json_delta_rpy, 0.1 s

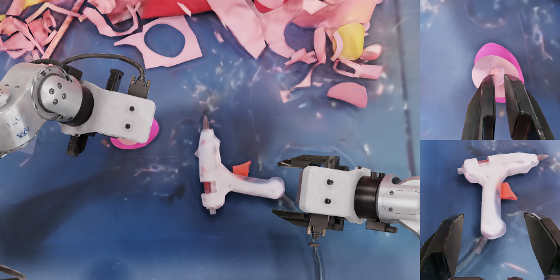R 185 -120 59, 9 76 -65, 99 -13 0, 54. L 264 86 33, -10 -43 -90, -97 23 0, 9. Camera 174 -8 714, 11 -2 -99, 2 -100 3

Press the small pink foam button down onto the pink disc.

{"left": {"position": {"x": -0.9, "y": 4.9, "z": 11.5}, "rotation": {"roll": 0.0, "pitch": -0.1, "yaw": -0.2}, "grip": 0.37}}
